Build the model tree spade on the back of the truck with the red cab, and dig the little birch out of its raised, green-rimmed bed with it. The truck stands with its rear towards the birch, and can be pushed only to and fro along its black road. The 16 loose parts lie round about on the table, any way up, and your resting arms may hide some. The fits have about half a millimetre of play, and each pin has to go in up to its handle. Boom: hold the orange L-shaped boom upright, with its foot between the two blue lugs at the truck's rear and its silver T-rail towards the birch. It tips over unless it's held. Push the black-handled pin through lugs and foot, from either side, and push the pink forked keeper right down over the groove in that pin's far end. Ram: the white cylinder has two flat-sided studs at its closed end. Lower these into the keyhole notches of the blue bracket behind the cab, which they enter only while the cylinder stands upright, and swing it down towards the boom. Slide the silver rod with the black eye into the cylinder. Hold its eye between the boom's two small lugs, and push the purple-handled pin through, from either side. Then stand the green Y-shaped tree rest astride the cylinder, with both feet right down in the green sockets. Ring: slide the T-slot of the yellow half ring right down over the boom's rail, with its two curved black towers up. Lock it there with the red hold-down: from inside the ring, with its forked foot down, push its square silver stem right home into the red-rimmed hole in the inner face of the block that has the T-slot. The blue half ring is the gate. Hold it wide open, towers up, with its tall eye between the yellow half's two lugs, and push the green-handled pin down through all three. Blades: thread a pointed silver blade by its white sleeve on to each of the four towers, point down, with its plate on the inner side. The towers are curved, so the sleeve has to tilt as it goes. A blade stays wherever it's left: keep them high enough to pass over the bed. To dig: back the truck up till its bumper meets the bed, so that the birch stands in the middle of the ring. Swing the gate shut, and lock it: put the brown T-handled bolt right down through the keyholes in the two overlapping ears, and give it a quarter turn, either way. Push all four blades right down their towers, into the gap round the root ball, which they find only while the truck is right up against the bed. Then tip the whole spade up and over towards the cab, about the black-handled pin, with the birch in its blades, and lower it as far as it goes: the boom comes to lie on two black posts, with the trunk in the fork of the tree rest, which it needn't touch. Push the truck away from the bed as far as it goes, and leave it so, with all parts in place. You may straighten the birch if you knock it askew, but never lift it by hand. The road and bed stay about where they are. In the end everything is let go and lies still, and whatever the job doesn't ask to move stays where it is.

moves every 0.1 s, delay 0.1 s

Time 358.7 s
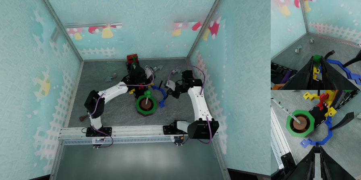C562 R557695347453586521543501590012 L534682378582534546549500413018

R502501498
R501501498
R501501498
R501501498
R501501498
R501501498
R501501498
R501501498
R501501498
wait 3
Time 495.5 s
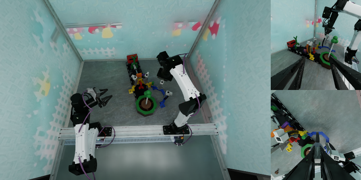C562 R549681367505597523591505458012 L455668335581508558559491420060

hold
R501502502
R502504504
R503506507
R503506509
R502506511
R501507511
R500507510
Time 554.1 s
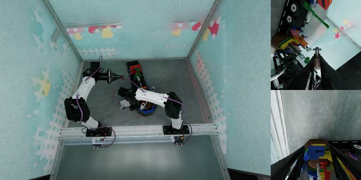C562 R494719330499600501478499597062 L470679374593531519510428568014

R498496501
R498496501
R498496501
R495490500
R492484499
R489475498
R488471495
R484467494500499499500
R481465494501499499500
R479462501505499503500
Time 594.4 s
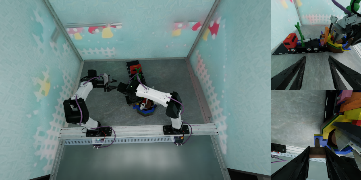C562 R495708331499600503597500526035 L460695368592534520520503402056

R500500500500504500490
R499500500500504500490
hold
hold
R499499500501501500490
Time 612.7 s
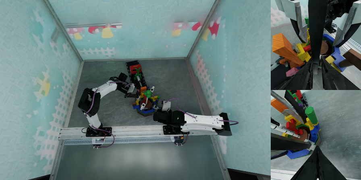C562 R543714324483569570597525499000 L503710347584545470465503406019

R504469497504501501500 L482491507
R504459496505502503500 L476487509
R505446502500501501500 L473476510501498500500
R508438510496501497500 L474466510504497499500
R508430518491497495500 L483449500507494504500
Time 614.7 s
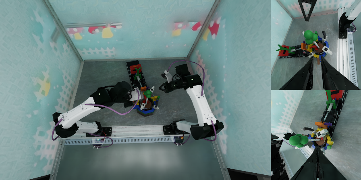C562 R538676346435573519570549552000 L502668324565569533521525405019

R476507529516484514500 L525490502503469472500
R477505525514488511500 L525492502503470469500
R481499520513492507500 L519496504502471469500
R484496516513494506500 L515495506501473470500
R488494512512495504500 L509487510501477474500
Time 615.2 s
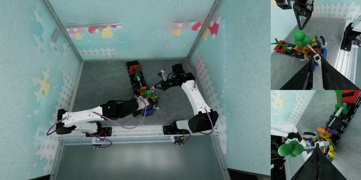C562 R531682353424564511556556562000 L511677318565557550547521414019

R492494510511496503500 L504485512501480476500
R494493509510497503500 L501486512501482479500
R495493508509497503500 L499491510501484483500
R495492508509497503500 L498490509501487485500
R495492507509498502500 L497488509501488487500
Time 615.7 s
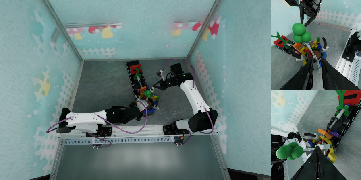C562 R530682353423562511554555564000 L513681318564547560563513423019

R496493507509498502500 L496490510501489488500
R496492507509498502500 L495491509501490490500
R496492507509498502500 L496492509501491490500
R496492508509498502500 L495491508501491491500
R496492508509498502500 L496490508501492491500
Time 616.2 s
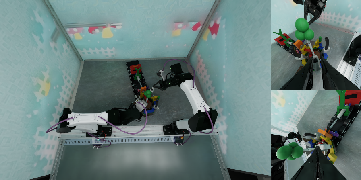C562 R530683353422562511554556564000 L512684319562545564568510427019

R496492508509498502500 L496488507501493492500
R496492508509498502500 L497487507501494492500
R496492508509498502500 L497487506501494493500
R497493507509498502500 L497487506502494493500
R497494505508498502500 L497487506502495493500
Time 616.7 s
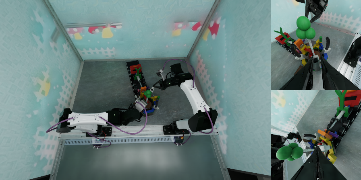C562 R529682354422562512553555565000 L512684320561544566570508429019

R498495503506499501500 L497487506502495493500
R499497501504499501500 L497487506501495494500
R499497499 L497486505501495494500
R500498499 L497486506501495494500
R500498499 L497486506501495494500
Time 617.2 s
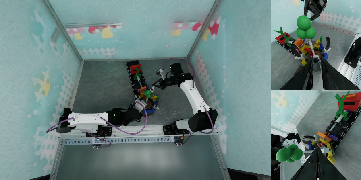C562 R529681356421560514552552568000 L511685320561543566571508430019

R500498499 L497486506502495494500
R500498499 L497486505502495494500
R500498499 L497486505502495494500
R500498499 L497486505501496494500
R500497498 L497486505501496494500
R500497499 L497486506501496494500
L497486506501496494500
L497486506501496494500
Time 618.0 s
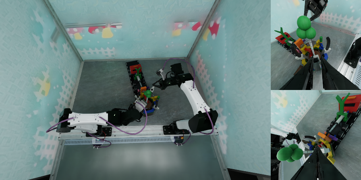C562 R529681355421560515551551569000 L511685320561543566571508430019

L498486505501496494500
L498486505501496494500
L498486505501496494500
L498487505501496494500
L498487505501496494500
L498488504501496495500
L498490504501497496500
L499491504501497496500
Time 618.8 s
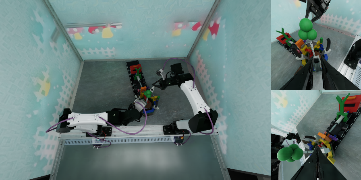C562 R529681355421560515551551569000 L511684320561542567572507431019

L499491504501498497500
L499491503501498497500
L499491503501498497500
L499491502501498497500
L499491503501498497500
L499491503501498497500
L499491503501498497500
L499491503501498497500
L499491503501498497500
R499503499 L499494504501498497495
R499506499 L500497504501498497495
R498509498501501500500 L500499504501498497500
R498509498 L500501503501498497500
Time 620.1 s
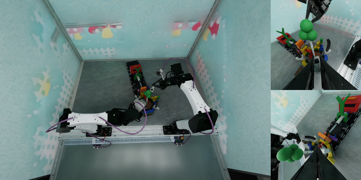C562 R528681356421559515551551569000 L511683320561541568572506431014

R498508497 L500503503
R499505499 L501503504
R500505500 L500501504
R501505500 L500500504
R502503500 L500499503
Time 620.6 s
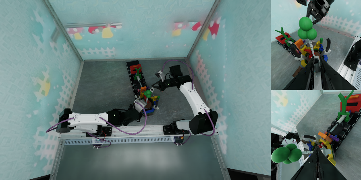C562 R527683355420559515550550571000 L512685320562540568572505431014

R502504500 L500499503
R502503500 L499500503
R502504499 L499500503
R502504499 L499500503
R502504499 L499500503
R502503499 L499500504
R502503500 L499500503
R502503500 L499500503
R502503500 L499500503
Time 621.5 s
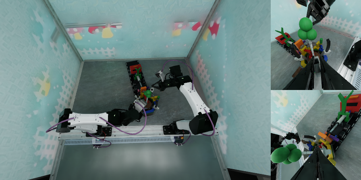C562 R527683355420558515550550570000 L512684320562539568572505431014

R502503500 L499500503
R502503500 L499500503
R502503500 L499500503
R502503500 L499500503
R502503500 L499500503
R502502501 L499501503
R501502501 L500501502
hold
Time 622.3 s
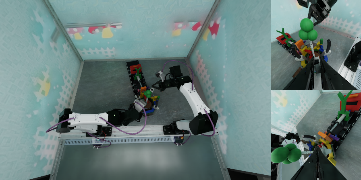C562 R527684354420559515551551570000 L512684321562539568573505432014

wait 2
R503504501 L499505500499500500505
R504506501499500499500 L499508498499500501505
R505509502499500498500 L498512498
R505511503499500497500 L497513497499501502500
R506514504498499496500 L497515496499501503500
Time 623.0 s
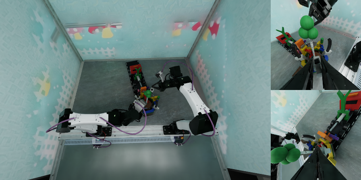C562 R528685354421559515551551569000 L511685321561539569573505432018

R507517505497500495500 L495518495499502506500
R507519505497499495500 L495519495499502506500
R508520505496499495500 L494521495498502506500
R508524506496499495500 L493526493498501506500
R509529507494498494500 L493529492499501506500
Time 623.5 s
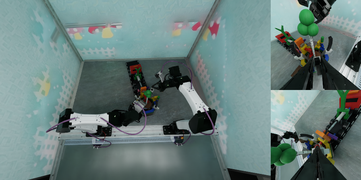C562 R528688355422561514551550570000 L511688321561539569573505432019

R510531506494498494500 L493531492499501505500
R510532506494498493500 L492536492499502506500
R510533504494498493500 L492542492498502508500
R509533503494498493500 L491549491498503511500
R509534501494497493500 L491555491497503514500
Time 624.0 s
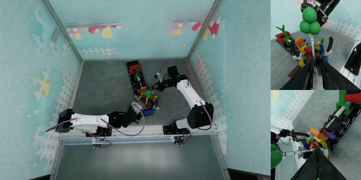C562 R529695357424565509551550569000 L511689321563532571575499434019

R508533501494497493500 L490559491497504515500
R508533501495497493500 L490565492497504518500
R507532500495497493500 L489572492497504520500
R506526500496498495500 L489572492497505524500
R505518500497498496500 L488572492497505527500
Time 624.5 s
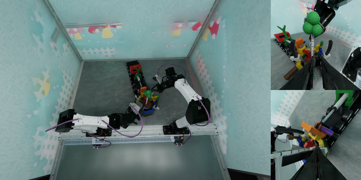C562 R530703358428569504552551568000 L511689321564524573576491436019

R504513500498499497500 L487572491496506530500
R504510500498499498500 L488572490496506530500
R504509500498499498500 L488572490496507531500
R504509500498499498500 L488572490496507531500
R504509500498499498500 L488572490496507531500
R504509500498499498500 L488572489496507531500
R504509500498499498500 L488573489496507531500
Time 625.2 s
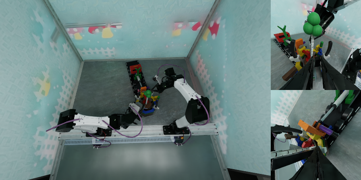C562 R530705358429570503552551569000 L511689321565521573576488436019

R504509500498500498500 L488573489496507531500
R503507499 L488572490496507531500
R503506499 L488572490496507531500
R504506499 L488573490496507531500
R500500500500500500500 L500500500500500500500
hold
L500502499
L500506498500501503500
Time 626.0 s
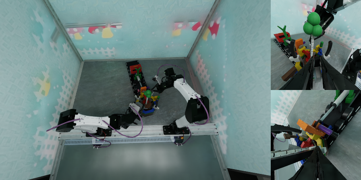C562 R530706358429570503552550569000 L511689321564521574576488437019

L501505498499502503500
L501505498499502503500
R502503500 L501504498498501506500
R503506500499500499500 L500503498496501509500
R504509500498500498500 L500502499493501515500
R504512499497500497500 L500501499490501519500
R505515498496500496500 L500501498489501521500
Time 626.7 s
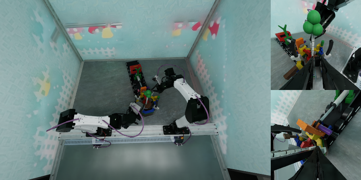C562 R530706358429570503552550569000 L511689322562526574578491438019

R505517497496500495500 L499507496488502523500
R505518497496499496500 L496514494488503523500
R504517496496499496500 L494516494489503522500
R504518496496498496500 L494514494491503517500
R503517496496498496500 L495512493492502513500
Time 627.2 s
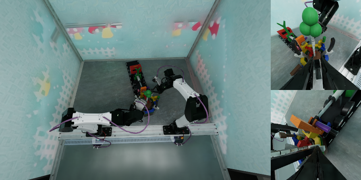C562 R531710358431573501554550567000 L512688322554545571579501439019

R503516496496498496500 L495512493494502510500
R502516495496498496500 L496511493495502507500
R503515495496499496500 L496510493496503505500
R503514495496499496500 L496510493496503505500
R503514495496499496500 L495513492496503506500
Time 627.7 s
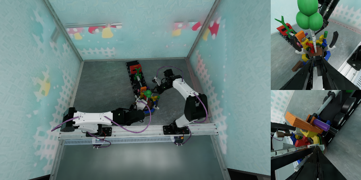C562 R531712358432573500554550567000 L511691321550552569579505439019

R503514495496499496500 L494516492496504507500
R503514495496499496500 L494520491496504508500
R503514496496499496500 L492523491496504509500
R503514496496499496500 L493522491496504509500
R503514496496499496500 L492522491497504508500
R503514495496499496500 L492523492497503508500
R503514495496499496500 L492524492497503508500
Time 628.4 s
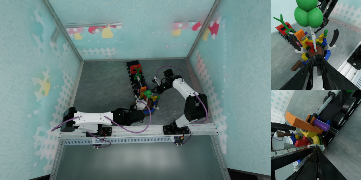C562 R531712358432573499554550567000 L510692321550552569579505438019

R503514496496499496500 L492522493498503507500
R503514495496499496500 L492522493499503506500
R503514495496499496500 L492521493499503506500
R503514495496499496500 L493516493499503506500
R504514495496499496500 L493512494499502506500
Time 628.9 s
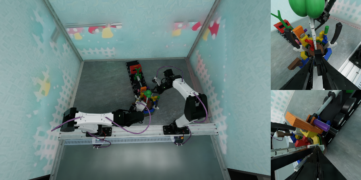C562 R531712358432573500554550568000 L510697321550553568578506438019

R504514495496499496500 L494510494499502506500
R503514495496499496500 L494510494499502506500
R504514495496500496500 L494510494499502506500
R504514495496500496500 L494510494499502506500
R504514495496500496500 L494510494499502506500
R504514495496500496500 L494510494499502506500
R504514495495500496500 L494510494499502506500
R504514495495500496500 L494510494499502506500
R504514495496500496500 L495508496499502504500
R504514495496500496500 L497505498499501503500
